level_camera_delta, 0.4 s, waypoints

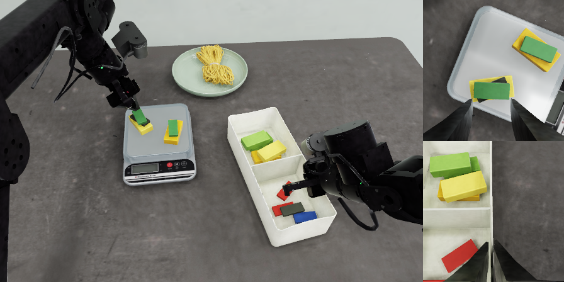R 188 549 394, -19 74 65, 96 0 27, 5. L -163 491 533, 29 94 16, 48 1 -88, 36. Camera 609, 0 76 65, 100 0 0

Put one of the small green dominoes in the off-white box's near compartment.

R500500500500500500495 L497503497498503500499
